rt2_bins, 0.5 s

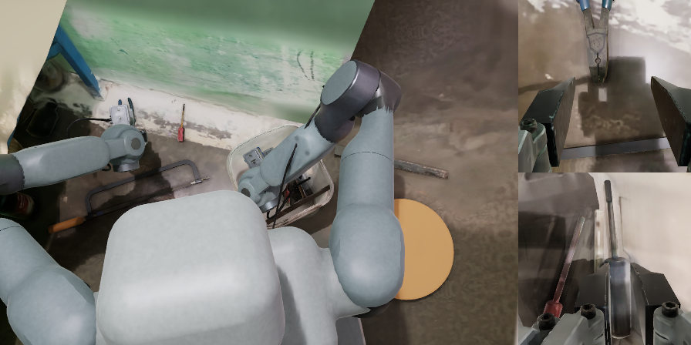R 310 -210 88, 26 -39 -89, 22 -87 44, 14. L 482 220 141, 37 12 -92, 0 -99 -13, 46. Camera 20 -57 1451, 22 -4 -97, -19 -98 0

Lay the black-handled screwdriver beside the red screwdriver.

0 130 123 116 126 127 129 222 128 128 128 128 128 128 137
